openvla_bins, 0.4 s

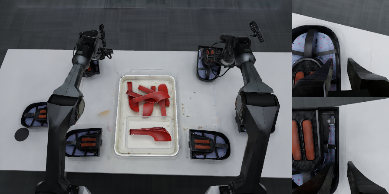R 350 -149 955, 10 17 98, 98 14 -12, 24. L -229 -188 983, -8 4 100, 98 -19 9, 24. Camera 856, -2 -43 -90

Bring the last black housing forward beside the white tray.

128 129 129 128 128 128 64 127 128 130 128 127 128 63
